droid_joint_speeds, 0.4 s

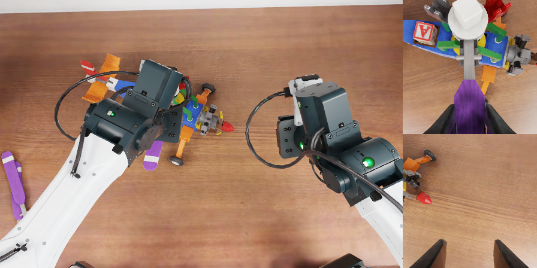R joints 22 66 65 -51 8 11, 292 -154 245, 60 10 -79, 15 -99 -1, 39. L joints -30 84 77 -55 -9 -16, 323 96 217, 46 -8 -88, -19 -98 0, 25. Camera 24 20 904, 36 0 -93, -3 -100 -1

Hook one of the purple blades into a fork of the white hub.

[0.00, 0.00, 0.00, 0.00, 0.00, 0.00, 0.58, -0.03, -0.08, -0.15, 0.14, -0.06, -0.01, 1.00]
